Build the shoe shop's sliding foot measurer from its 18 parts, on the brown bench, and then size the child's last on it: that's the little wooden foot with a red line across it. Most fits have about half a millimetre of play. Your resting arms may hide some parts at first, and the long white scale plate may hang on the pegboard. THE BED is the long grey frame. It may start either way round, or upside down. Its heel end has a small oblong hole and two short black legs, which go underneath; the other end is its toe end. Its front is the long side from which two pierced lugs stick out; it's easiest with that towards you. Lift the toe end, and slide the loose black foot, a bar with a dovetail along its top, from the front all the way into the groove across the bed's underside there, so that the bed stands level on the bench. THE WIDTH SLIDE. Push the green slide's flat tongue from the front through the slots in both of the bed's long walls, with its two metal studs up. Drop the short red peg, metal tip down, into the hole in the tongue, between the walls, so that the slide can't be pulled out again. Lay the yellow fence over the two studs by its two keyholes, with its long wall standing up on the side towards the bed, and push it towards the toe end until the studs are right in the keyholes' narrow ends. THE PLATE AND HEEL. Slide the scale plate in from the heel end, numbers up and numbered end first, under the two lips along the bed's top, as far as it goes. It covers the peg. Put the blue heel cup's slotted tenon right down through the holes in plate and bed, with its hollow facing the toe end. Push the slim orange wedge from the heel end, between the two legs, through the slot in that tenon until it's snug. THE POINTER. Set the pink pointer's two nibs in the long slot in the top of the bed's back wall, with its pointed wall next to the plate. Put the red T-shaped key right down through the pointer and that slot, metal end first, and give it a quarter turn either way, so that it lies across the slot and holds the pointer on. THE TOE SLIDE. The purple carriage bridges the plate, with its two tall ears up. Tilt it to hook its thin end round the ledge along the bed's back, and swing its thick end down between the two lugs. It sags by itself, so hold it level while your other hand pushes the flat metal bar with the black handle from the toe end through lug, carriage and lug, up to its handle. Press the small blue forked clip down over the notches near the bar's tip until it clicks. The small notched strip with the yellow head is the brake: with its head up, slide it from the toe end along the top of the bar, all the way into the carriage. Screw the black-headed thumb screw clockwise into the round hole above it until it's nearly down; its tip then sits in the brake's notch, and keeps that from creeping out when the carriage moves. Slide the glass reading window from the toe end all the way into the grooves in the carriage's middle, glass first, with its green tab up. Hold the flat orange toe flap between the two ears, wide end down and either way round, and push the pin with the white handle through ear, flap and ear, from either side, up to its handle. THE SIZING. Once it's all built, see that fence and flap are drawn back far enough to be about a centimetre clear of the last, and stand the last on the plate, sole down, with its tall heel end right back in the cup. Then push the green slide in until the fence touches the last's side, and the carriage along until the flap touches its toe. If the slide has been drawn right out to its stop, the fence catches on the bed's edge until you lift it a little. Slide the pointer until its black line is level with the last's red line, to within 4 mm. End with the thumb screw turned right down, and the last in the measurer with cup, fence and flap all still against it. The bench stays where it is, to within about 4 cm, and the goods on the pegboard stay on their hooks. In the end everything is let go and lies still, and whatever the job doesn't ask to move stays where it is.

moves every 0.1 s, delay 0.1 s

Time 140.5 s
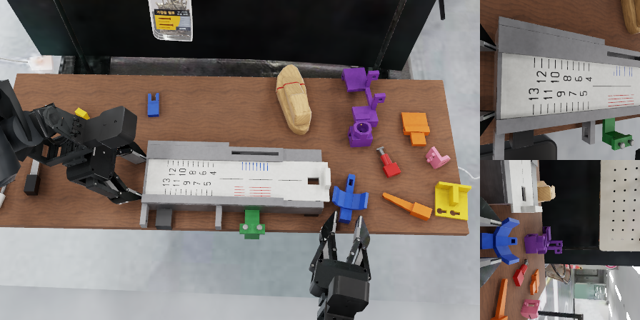C564 R540704320522507597598500478034e573653217 L454704336557582499498500400062e389610275

R502506510
R501504505500500501466
R500502502500500501466
R500501500500500500479
R500501500500500500483
